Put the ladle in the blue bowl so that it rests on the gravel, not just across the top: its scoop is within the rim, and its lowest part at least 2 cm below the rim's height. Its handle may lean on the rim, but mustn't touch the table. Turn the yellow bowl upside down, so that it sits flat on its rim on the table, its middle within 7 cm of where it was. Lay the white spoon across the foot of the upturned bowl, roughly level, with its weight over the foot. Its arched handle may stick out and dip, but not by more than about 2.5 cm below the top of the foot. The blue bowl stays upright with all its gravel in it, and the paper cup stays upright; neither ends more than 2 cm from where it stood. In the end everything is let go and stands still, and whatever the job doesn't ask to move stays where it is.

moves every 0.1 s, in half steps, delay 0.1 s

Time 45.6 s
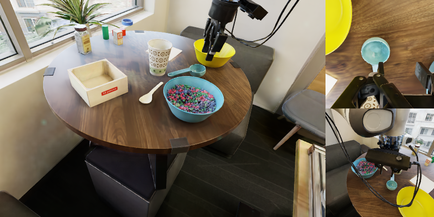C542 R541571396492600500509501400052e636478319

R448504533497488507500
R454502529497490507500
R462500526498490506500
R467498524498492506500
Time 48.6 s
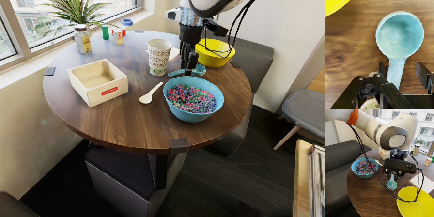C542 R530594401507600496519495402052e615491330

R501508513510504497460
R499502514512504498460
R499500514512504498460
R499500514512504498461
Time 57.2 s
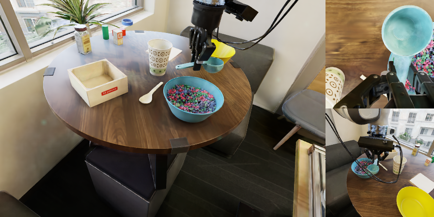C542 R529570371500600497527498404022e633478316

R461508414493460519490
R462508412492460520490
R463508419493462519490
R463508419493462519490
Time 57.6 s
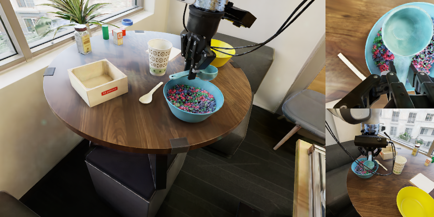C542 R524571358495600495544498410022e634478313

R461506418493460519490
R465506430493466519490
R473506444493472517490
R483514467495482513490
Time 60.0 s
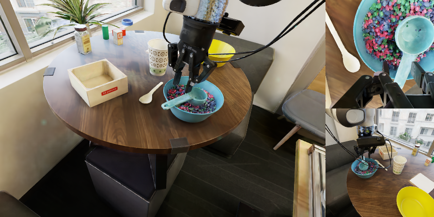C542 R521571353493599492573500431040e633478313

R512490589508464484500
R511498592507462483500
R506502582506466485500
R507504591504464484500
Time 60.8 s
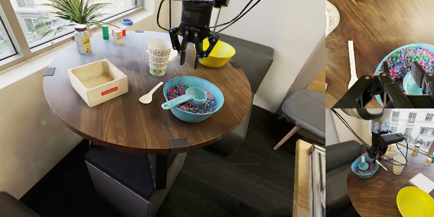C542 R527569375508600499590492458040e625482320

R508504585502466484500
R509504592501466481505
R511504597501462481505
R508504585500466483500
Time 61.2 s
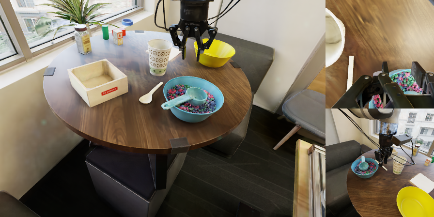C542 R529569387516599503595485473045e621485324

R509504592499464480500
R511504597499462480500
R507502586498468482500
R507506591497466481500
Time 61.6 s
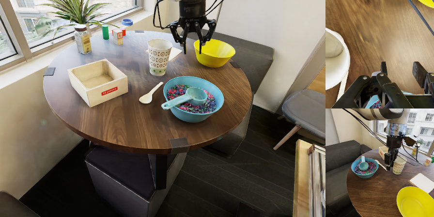C542 R532569398523597506597477489045e616490328

R509506596495464479500
R508506585497468481500
R508508589497468480500
R507510586495468481500
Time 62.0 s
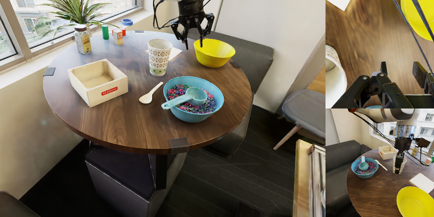C542 R535569409531595509595469504045e611495333

R506510582495468481500
R501510563497476486500
R501510556496480488500
R501506548496482488500
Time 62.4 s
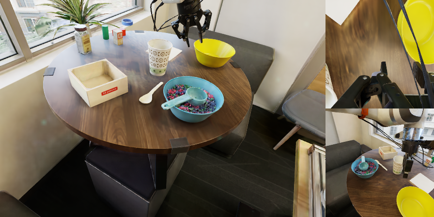C542 R536571418536593511591463516045e607501338

R501504546496482488500
R502504544497484490500
R502506539497486490500
R502506533498488493500
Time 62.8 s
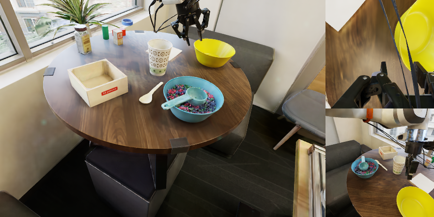C542 R537571422539591513589459522045e604505340

R501506530498490493500
R503506531498490493500
R503504531497488492500
R502506527498490493500
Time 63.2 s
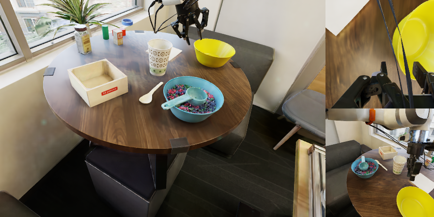C542 R537571425540590514587457525045e603507342

R500506522498492495500
R500504515500494496500
R501502513499496497500
R502502512
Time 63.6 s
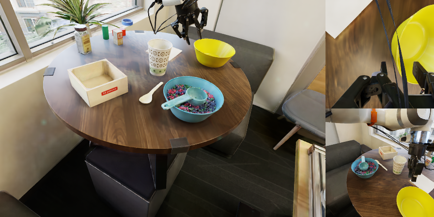C542 R537572426541590514586457526045e602509343

R502502512
R501504509
R500504506
R499504504
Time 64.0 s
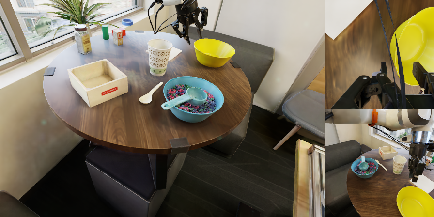C542 R538572427542590514585456528045e602510343

hold
hold
hold
hold
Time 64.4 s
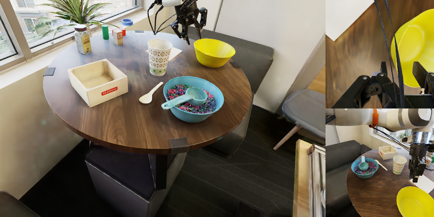C542 R537572428542590514585456528045e601511343

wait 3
R506508500
R512520503
R522542504
R529562507
R531568508
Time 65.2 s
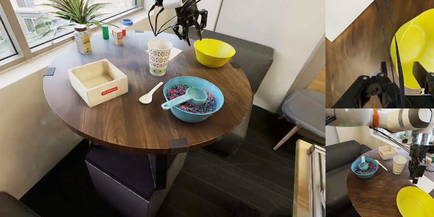C542 R539576429543589514585455528045e602511344

R535566505
R529546498
R523526492
R515510489503502503460
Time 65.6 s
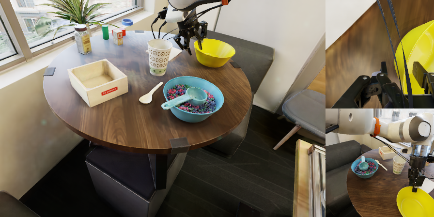C542 R542585431543589513584455530045e603510345

R511502487503502503460
R508500490503502503460
R506500490502502505469
R504500491502502505480
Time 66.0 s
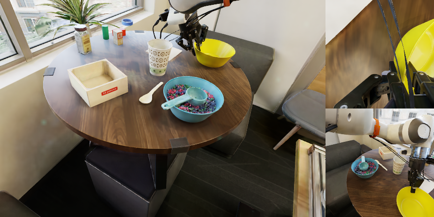C542 R543586431544589513584454530010e604509344

R504500491504502506490
R503500493502502505500
R506502490
R509494488501504503500
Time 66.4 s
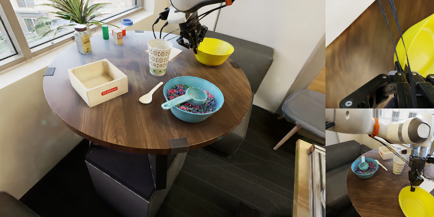C542 R543585431542590515585456529003e605507344

R506486491503504503497
R503466499508508514497
R500450504513512522497
R502448505514514525497
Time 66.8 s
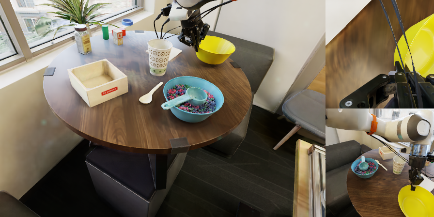C542 R543581432537591518588459525003e608503342

R506454500512514524497
R507476494506510517497
R504496491503508510497
R500510489498504506497
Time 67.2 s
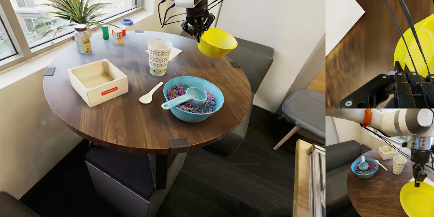C542 R544573433529593522592466518003e612497339

R497516492
R496516494
R495512496
R493508495
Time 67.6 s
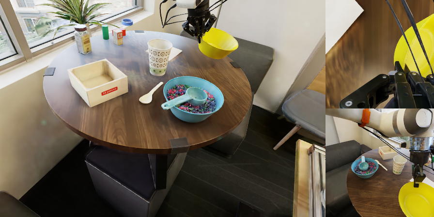C542 R544574432529593522593467517003e614496338

R494506498
R496504500
R497502503
R497502503
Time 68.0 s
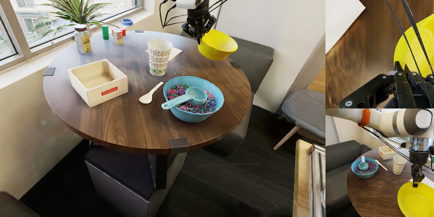C542 R544575431528594521593468517003e614496338

R497502503
R497502503
R497502503
R497502503
R497502503
R496500505
R496500505
R497498503
hold
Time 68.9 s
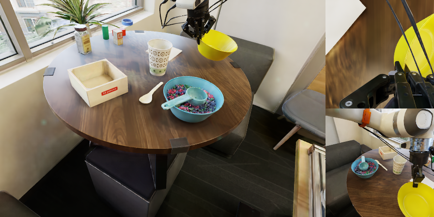C542 R543575432528594521593468517003e613496338

hold
hold
hold
hold
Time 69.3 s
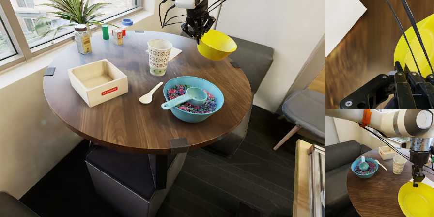C542 R543575432528594521593468517003e613496339

hold
R502496501501502503497
R503492503504504506497
R502482505512510518497
R503474508517516528497
R509466504522520537497
R519460497523524539497
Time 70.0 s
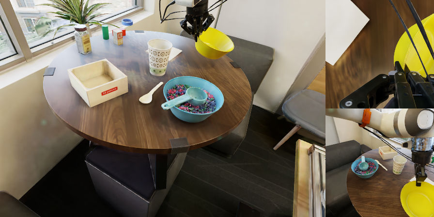C542 R540573436520594527597477510003e616494337

R526460489524524542497
R532464485526524543497
R535468482526524543497
R538472480526524543497
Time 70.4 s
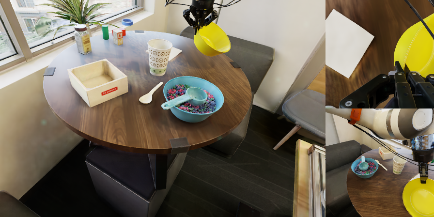C542 R540567439503593537600498497003e624487333

R541474482527524541497
R541478482527524541497
R540480479527522541497
R538482479527522541497
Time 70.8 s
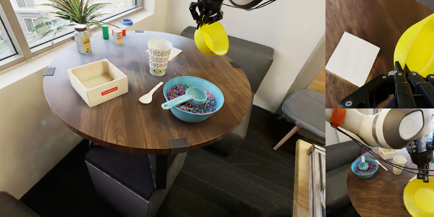C542 R542562440489586550597520487003e631482327

R537482476526522543497
R536482473526522543497
R535480471526520544497
R533478470524520544497
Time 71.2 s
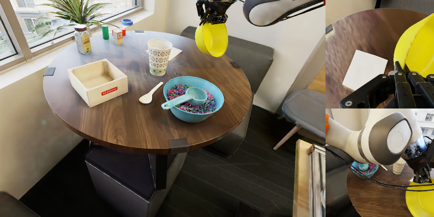C542 R544559442479574564589542480003e637479324

R532476467523520546497
R531474469523520546497
R530478469520518542497
R524484471514512536497
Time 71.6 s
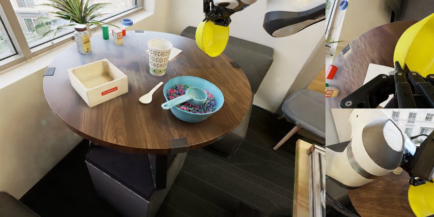C542 R547555442474559576576561479003e641478322

R524484471516512536497
R525484473517514539497
R527484474520518542497
R528486472524520544497
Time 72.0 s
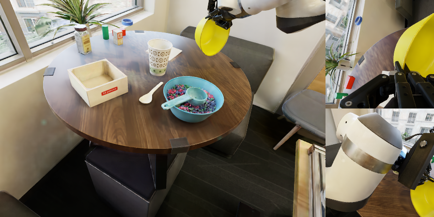C542 R549552442471546584562575480003e642477321

R523488468526520544497
R520496465526518544497
R521504463526518544497
R523512464526518544497
